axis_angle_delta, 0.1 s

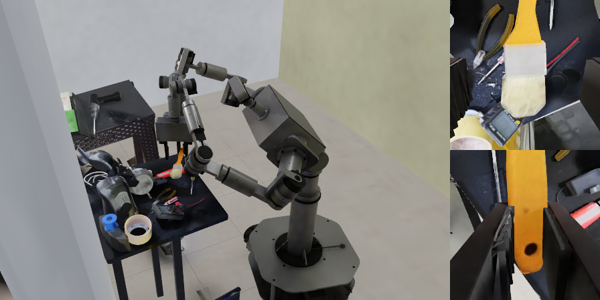R 607 -20 165, 6 17 -98, 96 -29 0, 15. L 637 91 218, 1 1 -100, -97 23 -1, 68. Base. Camera 738 1564 1246, -16 -81 -56, -98 20 0

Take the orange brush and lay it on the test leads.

right position: 0.0 0.0 0.0; rotation: 0.48 -0.49 -0.73 0.1; gripper: 0.0
left position: 0.0 -0.1 -0.8; rotation: -0.35 -0.33 -0.88 0.4; gripper: 6.7
base: 0.0 0.0 0.0
